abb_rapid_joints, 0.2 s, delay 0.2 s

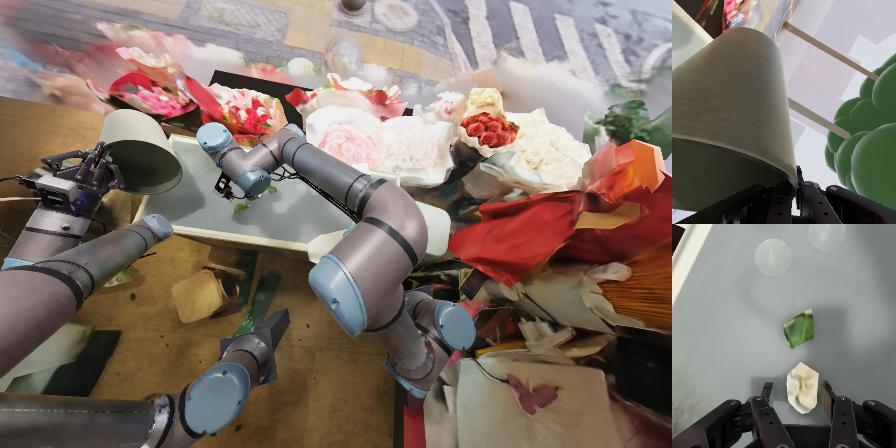R joints 122 -42 66 -113 -91 -65, 585 215 26, 0 -1 -100, -99 -14 0, 53. L joints 111 -56 113 -239 -133 61, 621 487 297, 92 -38 2, 17 45 88, 6. Camera 205 46 773, 24 -16 -96, -22 -97 11
T_ROB_R: MoveAbsJ [122.1,-42.1,65.9,-113.2,-90.6,-65.4], vmax, fine, tool0;
T_ROB_R: g_MoveTo 52.7;
T_ROB_L: MoveAbsJ [110.8,-55.6,112.6,-238.5,-132.7,60.7], vmax, fine, tool0;
T_ROB_L: g_MoveTo 5.9;

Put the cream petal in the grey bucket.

T_ROB_R: MoveAbsJ [122.2,-42.0,66.3,-113.7,-90.5,-65.2], vmax, fine, tool0;
T_ROB_R: g_MoveTo 52.9;
T_ROB_L: g_MoveTo 0.0;
